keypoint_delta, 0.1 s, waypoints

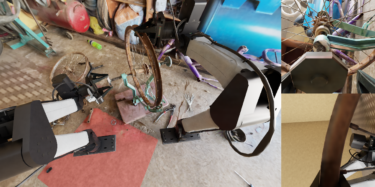R -11 197 388, -100 0 -5, 0 100 -3, 15. L -168 406 311, 89 2 46, 7 98 -20, 77. Camera 790, 0 86 51, 100 0 0

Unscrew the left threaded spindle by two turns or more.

R500499500499516498500486500 L507497513502493490508509484
